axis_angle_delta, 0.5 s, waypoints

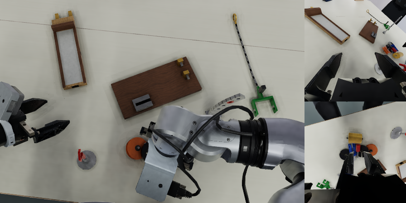R 177 -23 66, -6 11 -99, 23 97 9, 22. L 246 201 52, 58 -64 -50, -54 -76 35, 80. Camera 59 -22 681, 35 4 -94, 12 -99 0

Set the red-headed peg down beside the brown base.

right position: -0.3 0.5 -3.8; rotation: 0.89 -0.23 -0.39 3.1; gripper: 2.7
